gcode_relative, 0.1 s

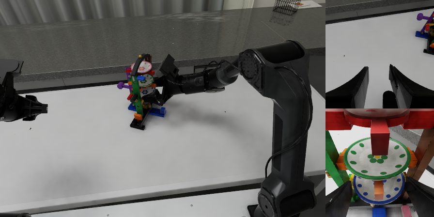R 414 -25 103, 36 83 -43, 92 -40 0, 75. L 240 263 226, 70 -5 -71, -13 -99 -6, 32. Camera -172 -31 582, 72 -4 -70, -9 -99 -4

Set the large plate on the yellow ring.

T1 G91 G1 X-0.1 Y0.4 Z0.0 A0.0 B0.0 C0.0 S67.8
T2 G91 G1 X0.0 Y0.0 Z0.0 A0.0 B0.0 C0.0 S32.6
